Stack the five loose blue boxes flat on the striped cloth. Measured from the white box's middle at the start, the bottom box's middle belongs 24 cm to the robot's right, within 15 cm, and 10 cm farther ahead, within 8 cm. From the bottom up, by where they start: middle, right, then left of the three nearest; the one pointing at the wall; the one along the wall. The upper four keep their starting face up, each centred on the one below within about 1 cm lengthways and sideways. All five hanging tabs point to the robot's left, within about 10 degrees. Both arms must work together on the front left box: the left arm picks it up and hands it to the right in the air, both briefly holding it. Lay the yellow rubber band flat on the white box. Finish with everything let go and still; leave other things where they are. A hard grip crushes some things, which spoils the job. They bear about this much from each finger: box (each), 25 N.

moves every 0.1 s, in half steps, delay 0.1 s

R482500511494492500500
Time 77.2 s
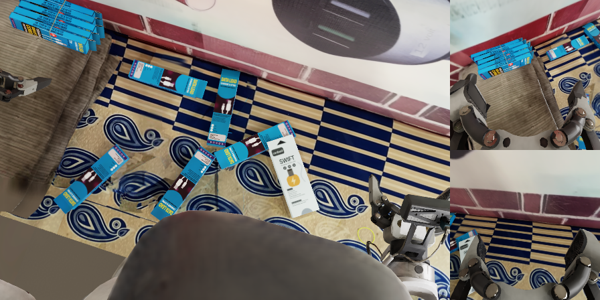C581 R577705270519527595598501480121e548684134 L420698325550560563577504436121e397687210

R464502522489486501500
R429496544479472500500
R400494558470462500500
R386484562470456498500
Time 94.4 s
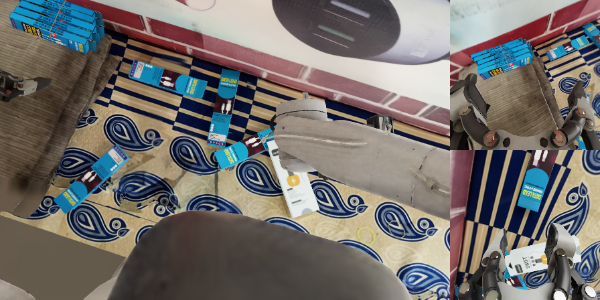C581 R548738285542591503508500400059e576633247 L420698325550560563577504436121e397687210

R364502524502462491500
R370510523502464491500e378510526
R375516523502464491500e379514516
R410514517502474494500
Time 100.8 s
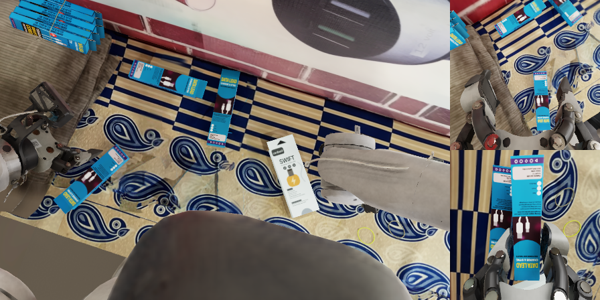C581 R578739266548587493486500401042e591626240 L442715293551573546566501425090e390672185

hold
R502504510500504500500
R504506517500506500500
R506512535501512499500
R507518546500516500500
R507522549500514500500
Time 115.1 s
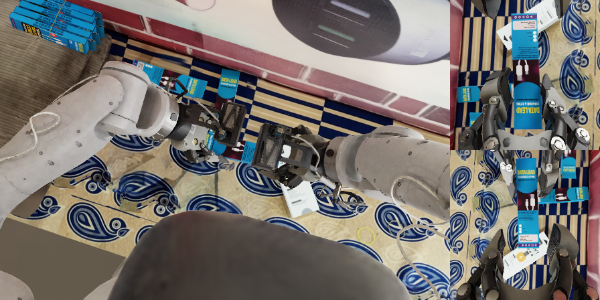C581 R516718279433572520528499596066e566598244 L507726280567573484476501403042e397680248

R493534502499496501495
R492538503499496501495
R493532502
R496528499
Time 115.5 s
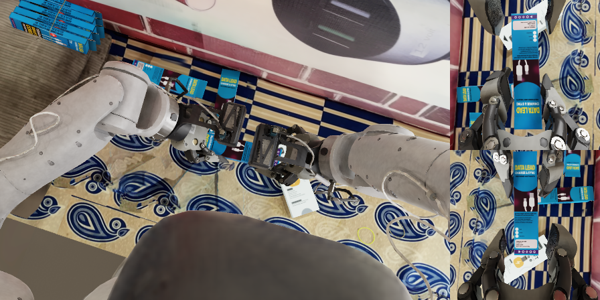C581 R515724280432571518526500596061e565603246 L507726280567573484476501403042e397680248

R499520499
R500514497
R501508499500500500494
R501504499500500500494
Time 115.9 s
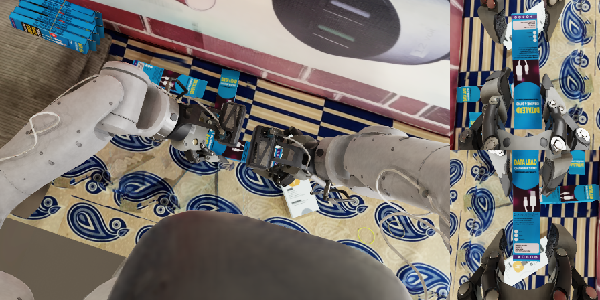C581 R514727280432571518526500596059e565606247 L507726280567573484476501403042e397680248

R501502499500500500487
R501500499500500500487
R501500499500500500487
R501500499500500500487
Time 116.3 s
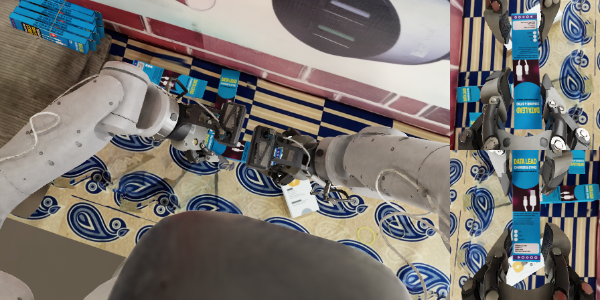C581 R514727280432571518526500596043e565606247 L507726280567573485476501403042e397680248

R500500500500500500487
R500500500500500500487
R500500500499500499494
R500500500499500499494
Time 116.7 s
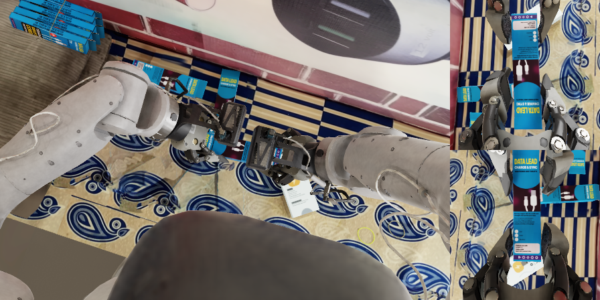C581 R514727280432571518526500596042e565606247 L507726280567573484476501403042e397680248

R500500500500500500494
R500500500500500500504
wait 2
L500500500500500500524
L500500500500500500524
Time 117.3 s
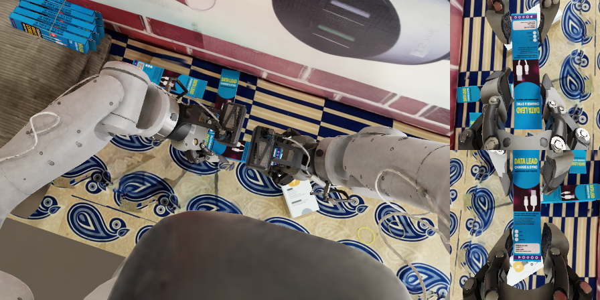C581 R514727280432572518526501596042e565606247 L507726280567573484476501403048e397680248

L500500500500500500517
hold
hold
hold
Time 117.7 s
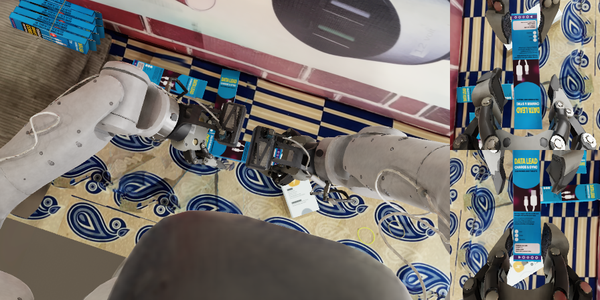C581 R514727280433572518526501596042e565606247 L507726280567573484476501403064e396680248

hold
L490490502
L479482506
R513500498 L453468514501496499500
R522500496 L430460518501492499500e425430506
R550502488 L401464527500480500500e400406489
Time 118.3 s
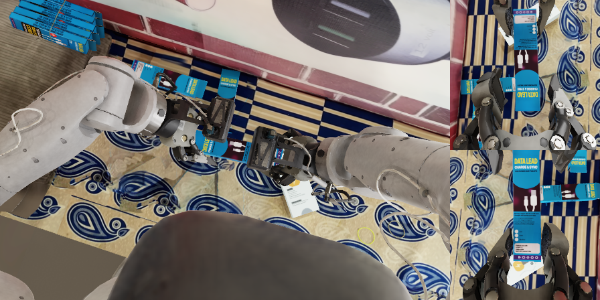C581 R516728279433572518526501597042e567606247 L499720283569571486479501402064e388672247

R573502481 L379474531501472501500
R602508475 L369478531500466500500
R615510473 L367480529500466500500
R623514473 L368482528499466501500
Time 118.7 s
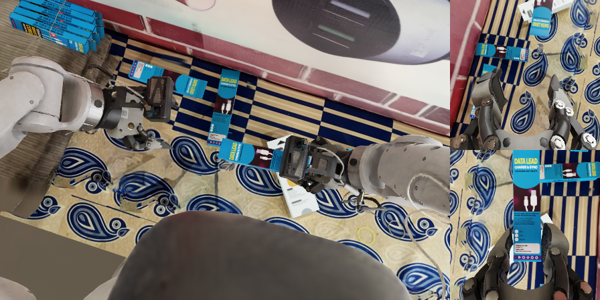C581 R534729275432571517525500597042e574607244 L475713292572570503503502400064e371653240

R622514471e571516472 L368484525497466503500
R623516470500504500500e572520467 L367484521497468503500e479510382
R623514473501506501500 L349476532500458497500e488542353
R623516470 L335474541501454499500e496526368
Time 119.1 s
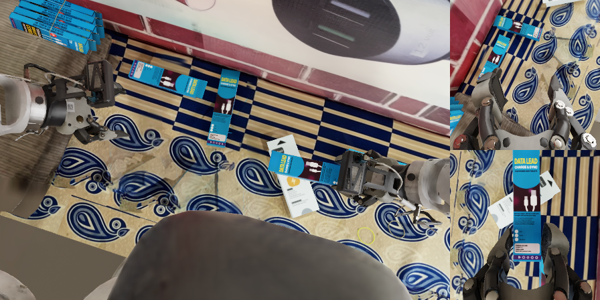C581 R557731269432571518526500597042e586610239 L454708297570569517522501402064e364641227

R623516470 L348478539500456500500
R620516470499504499500 L404482524500472500500
R616516469 L439488518500482500500
R585512476 L473496506501492499500
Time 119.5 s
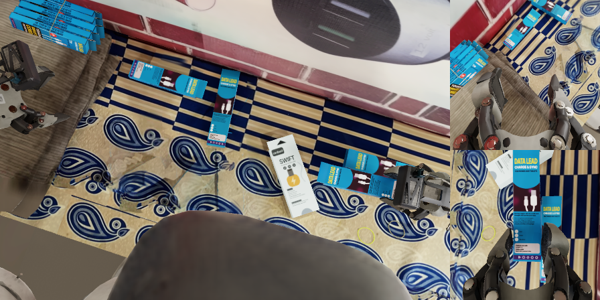C581 R580733263432571519527501596042e595616235 L432705305565569532543501410064e364644212

R557510484e527520479 L490500502e493476502
R525504493e518510486 Le493474507
R508500499 L497504497
hold
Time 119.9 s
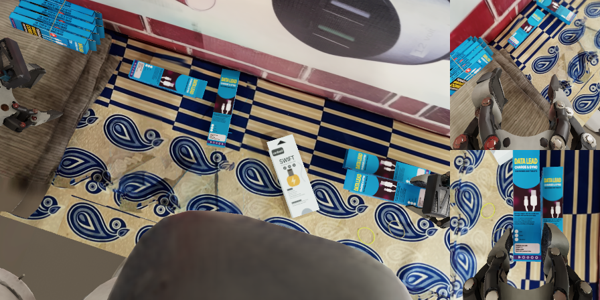C581 R588735261433572519528501596042e599619232 L431705305565569533544501410064e364641211

hold
hold
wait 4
R503504508501502501500
R505506518
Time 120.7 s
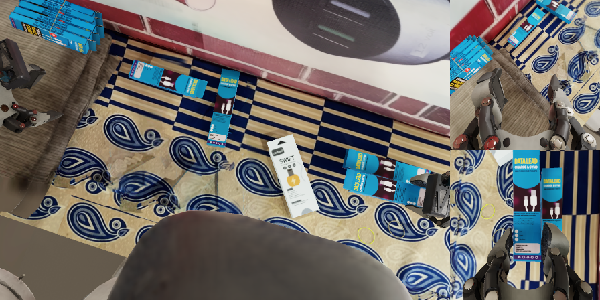C581 R587735261433571519528500596042e599620232 L431705305565569533544501410064e364641211

R512512535
R517516547
R517520547
R514522542
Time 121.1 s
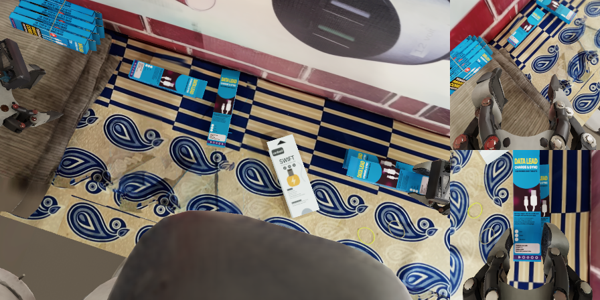C581 R591737269432571520529500596042e599626233 L431705305565569533544501410064e364641211

R507522525
R502522513
R500516503
R499510501
